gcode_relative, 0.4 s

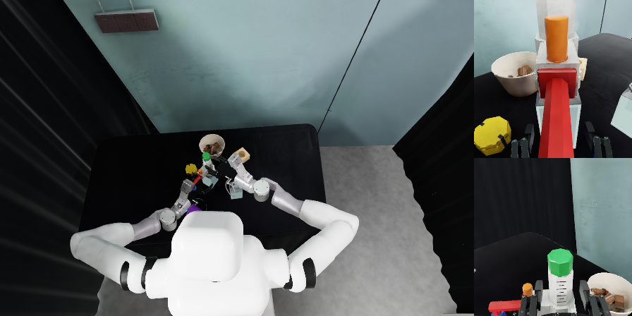R 472 48 231, 59 79 -18, 80 -60 0, 50. L 452 97 71, 80 -52 -30, -54 -84 -1, 71. Camera -96 -48 1296, 49 -1 -87, -1 -100 1

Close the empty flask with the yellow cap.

T1 G91 G1 X-51.5 Y-34.7 Z-27.8 A0.5 B-1.4 C-14.5 S71.7
T2 G91 G1 X-17.2 Y50.4 Z-2.4 A1.9 B3.3 C-0.5 S72.1
